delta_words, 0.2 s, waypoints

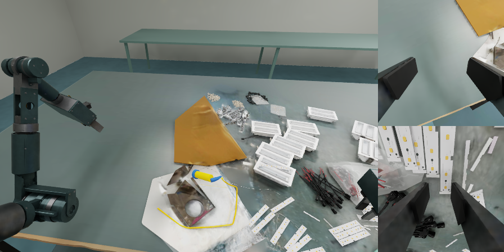R 644 657 333, 1 100 0, -16 0 -99, 30. L -367 410 541, 21 90 37, 87 0 -48, 72. Base. Camera 682, 0 61 79, 100 0 0

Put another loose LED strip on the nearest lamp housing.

R left 1 down 1 open 1 L right 0 tipaway 0 close 1 B500500500
